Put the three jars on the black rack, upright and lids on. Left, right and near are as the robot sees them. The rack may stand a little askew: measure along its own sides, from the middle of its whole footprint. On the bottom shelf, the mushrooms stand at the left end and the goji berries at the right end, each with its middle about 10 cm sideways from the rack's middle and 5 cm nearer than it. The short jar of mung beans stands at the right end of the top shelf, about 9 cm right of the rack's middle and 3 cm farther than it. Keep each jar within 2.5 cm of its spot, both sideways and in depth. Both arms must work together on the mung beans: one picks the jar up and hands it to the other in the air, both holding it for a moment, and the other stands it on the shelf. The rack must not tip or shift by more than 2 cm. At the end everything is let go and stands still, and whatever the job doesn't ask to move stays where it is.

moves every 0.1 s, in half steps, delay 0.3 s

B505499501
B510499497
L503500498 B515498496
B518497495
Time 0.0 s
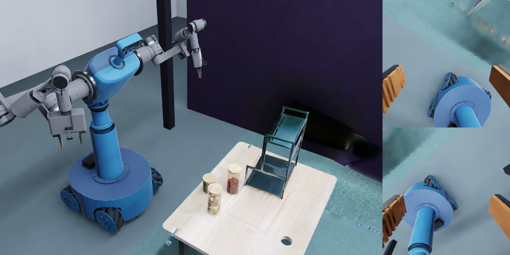C534 R375713535493600503406494466068 L517728735519598489494490401068 E500537

B518497495
B518496495
B518496494
B518496494
B518497494
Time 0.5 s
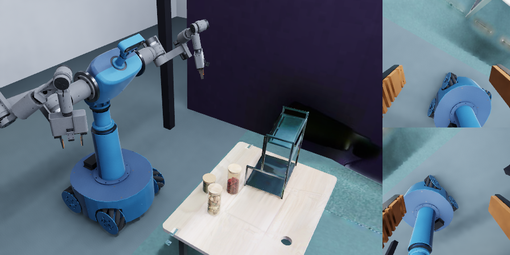C534 R378713532493600503406494467068 L521728731519598489494490401068 E500537

B518497494
B518497494
B518496495
B519496495
B519496494
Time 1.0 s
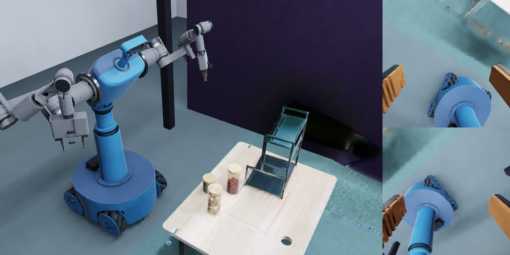C534 R380713528493600503405494468068 L526728724519598488492490401068 E500537

B519497494
B518497494
B518497494
B518496494
B518496495
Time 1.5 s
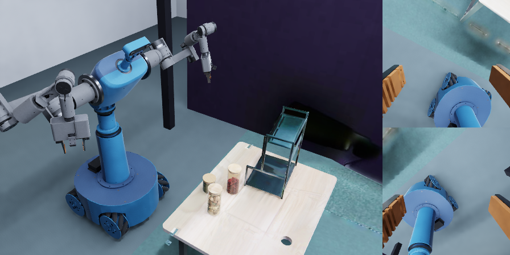C534 R382713524493600503405494470068 L531728718518598488491490401068 E500537

B519496495
B519497494
B519497494
B518497494
B518496494
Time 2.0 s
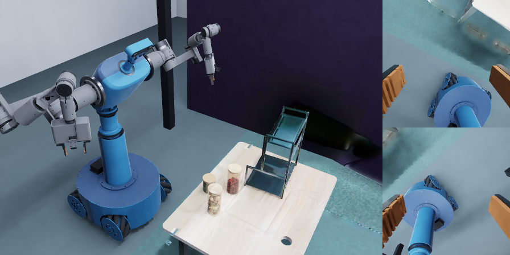C534 R384713520493600503404494471068 L536728712518598488489490401068 E500537

B518496494
B518496495
B518497494
B518497494
B518497494
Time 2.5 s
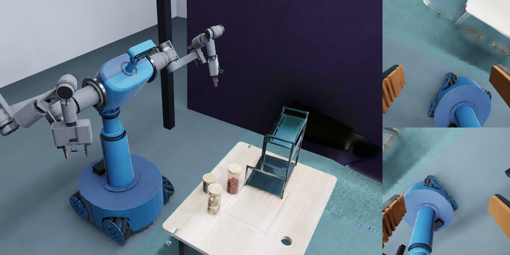C534 R386713515493600504404494473068 L541728705518598488488490401068 E500537

B519497494
B519496494
B519496495
B518496495
B518497495
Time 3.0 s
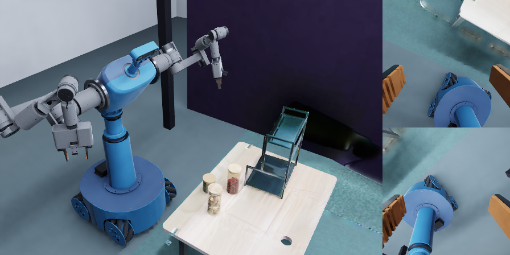C534 R389713511493600504404494474068 L546728698518598487486490401068 E500537

B518497494
B518497494
B519497494
B519496494
B519496494
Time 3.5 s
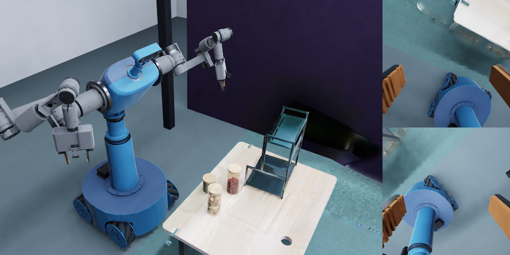C534 R391713506493600504403494475068 L551728691518598487485490402068 E500537

B518496494
B518497495
B518497495
B518497494
B518497494
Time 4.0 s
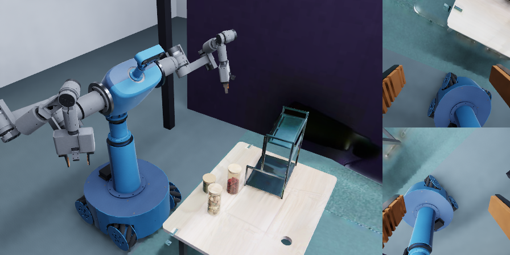C534 R393713502493600504403494477068 L555728685517598487483490402068 E500537

B519496494
B519496494
B514497496
B509498498
hold
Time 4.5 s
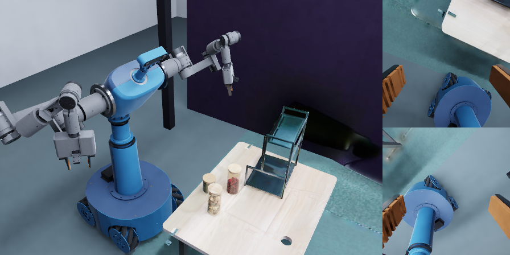C534 R394713498493600504403494478068 L560728678517598487482490402068 E500537

hold
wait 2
L496508485492494506500
L492516471486486514500
L486528442473468530500
L479540414461454544500
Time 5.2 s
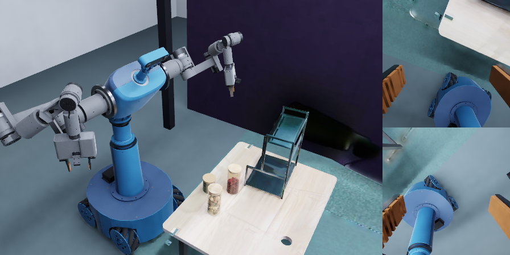C534 R395713496493600504402494479068 L561728674516597485484487402068 E500537

L475540399460444556500
L471538392461434563500
L473532391468432568500
L475526394470434571500
L479520396476436571500
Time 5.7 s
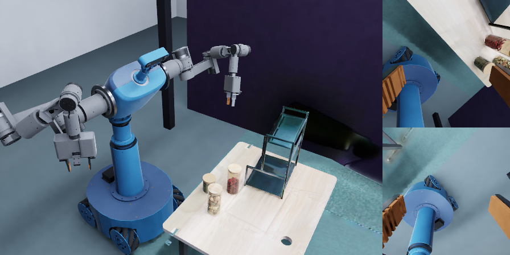C534 R395713496493600504402494479068 L556737653492590457533462414068 E500537

L480516400481436575500
L483512400485438579500
L486512403486440581500
L491508409489442581500
L496508416493444583500
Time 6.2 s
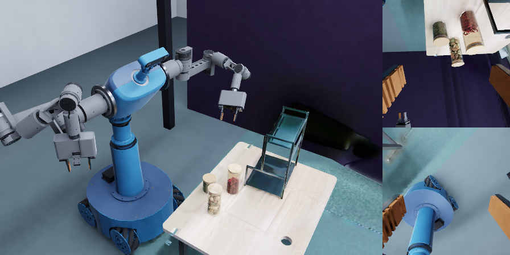C534 R395713496493600504402494479068 L550742621475560424596503471068 E500537

L500508420494446585500
L503508425494446585500
L508512431497446585500
L513516437498448587500
L513520443501450587500
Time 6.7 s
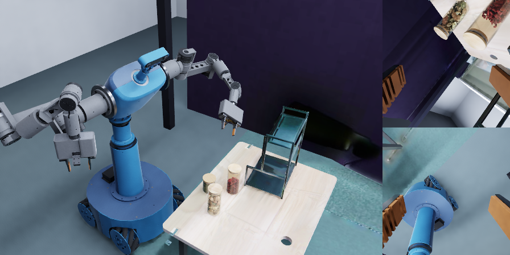C534 R395713496493600504402494479068 L550744600483538409572568515068 E500537

L514526447502450588500
L512532454504448584500
L508536460507448587500
L503538466510450588500
L499542470513450585500
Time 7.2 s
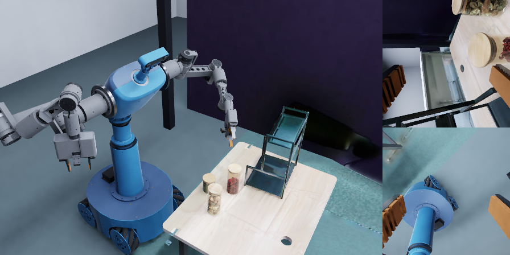C534 R395713496493600504402494479068 L554749584503532405484594531068 E500537

L489540478515448585500
L480534482519448583500
L483522488520450572500
L482512494522454562500
L489506493516468541500
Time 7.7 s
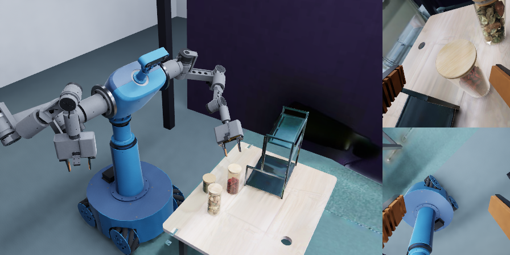C534 R395713496493600504402494479068 L554760577515552416409541510068 E500537

L497504490509480524500
L503514487504490512500
L502520480
L501512489
hold
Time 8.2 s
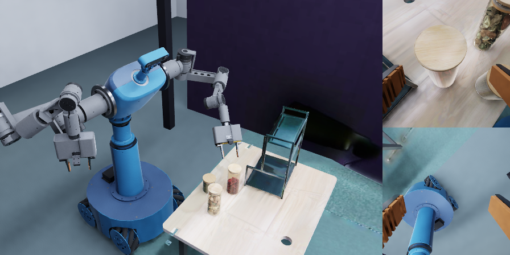C534 R395713496493600504402494479068 L553764574514570430402500481068 E500537

hold
hold
L503510497
L507522496502500499500
L512538483
L512548470500498500500
